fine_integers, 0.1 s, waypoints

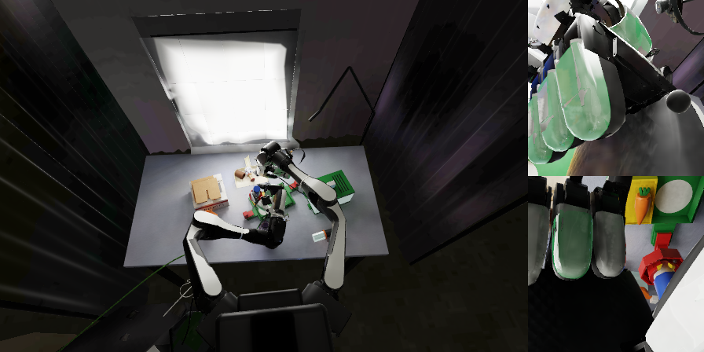R 529 -102 153, -59 -39 -71, -44 -58 68, 70, tips 46 119 72, 47 24 77, 23 73 8, 36 71 -7, 49 71 -22. L 441 17 202, 62 68 -38, 75 -65 6, 29, tips 28 -100 76, 27 -42 79, 18 -73 13, 35 -70 1, 50 -70 -13. Camera -133 8 1280, 51 -2 -86, -9 -100 -2
52926,-10230,15326,22748,-8863,-5837,7046,4567,11859,7222,4693,2369,7668,2318,7273,842,3640,7143,-718,4903,7122,-2162,44088,1711,20214,-20829,-10027,-14394,2931,2771,-9974,7568,2746,-4220,7908,1770,-7308,1254,3471,-7013,129,5045,-7041,-1321

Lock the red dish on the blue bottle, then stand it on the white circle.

52918,-10232,15285,22647,-8940,-5770,7660,4570,11840,7221,4705,2451,7659,2318,7273,842,3640,7143,-718,4897,7122,-2168,44032,923,19496,-20906,-10283,-14072,0,2763,-10058,7583,2746,-4220,7908,1767,-7308,1250,3470,-7013,127,5045,-7041,-1321
